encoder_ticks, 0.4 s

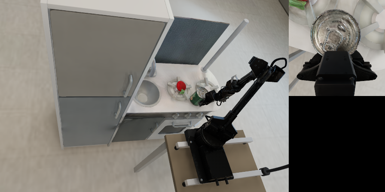R joints -38 32 42 60 14 -114, 218 -134 47, 18 9 -98, 31 -95 -3, 40. Camera -203 501 898, 45 -32 -83, -15 -95 28
1621,2416,2529,2732,2202,748,40

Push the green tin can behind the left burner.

1624,2417,2521,2732,2200,747,40
